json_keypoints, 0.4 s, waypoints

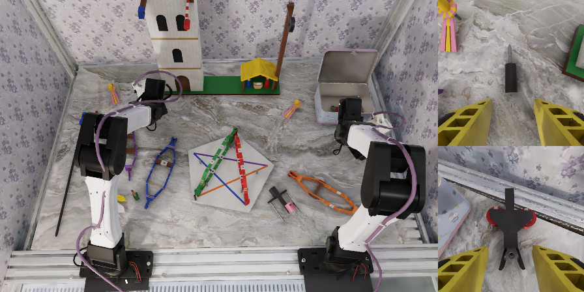R 347 -449 56, 27 -61 -74, -92 -38 -1, 50. L 532 264 18, 62 29 -73, 41 -91 -1, 46. Camera -152 2 953, 49 1 -87, -1 -100 -2
{"right": {"points": [315.4, -375.4, 145.5, 379.4, -435.6, 56.6, 315.1, -462.3, 55.6]}, "left": {"points": [457.6, 229.2, 105.2, 545.5, 234.2, 17.4, 518.5, 294.1, 18.3]}}

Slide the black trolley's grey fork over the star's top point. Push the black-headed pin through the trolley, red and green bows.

{"right": {"points": [320.3, -383.6, 130.6, 384.3, -442.2, 40.6, 320.3, -470.8, 41.1]}, "left": {"points": [474.5, 234.5, 103.6, 565.1, 240.2, 18.3, 536.5, 300.4, 18.1]}}
